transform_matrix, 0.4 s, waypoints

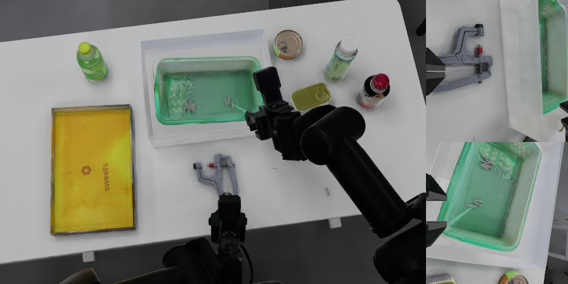R 555 -111 133, 49 23 -84, 31 -95 -8, 26. L 368 -27 40, 77 -5 -64, -7 -100 0, 2. Camera 144 24 1368, 27 -2 -96, -7 -100 0
right matrix: 0.815 0.314 0.488 0.555 0.227 -0.947 0.229 -0.111 0.534 -0.075 -0.842 0.133; gripper: 0.026
left matrix: 0.640 -0.069 0.766 0.368 -0.046 -0.998 -0.052 -0.027 0.767 -0.002 -0.641 0.040; gripper: 0.002

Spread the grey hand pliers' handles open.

right matrix: 0.870 0.294 0.395 0.508 0.243 -0.954 0.174 -0.156 0.428 -0.056 -0.902 0.120
left matrix: 0.641 -0.060 0.766 0.368 -0.039 -0.998 -0.045 -0.029 0.767 -0.001 -0.642 0.037
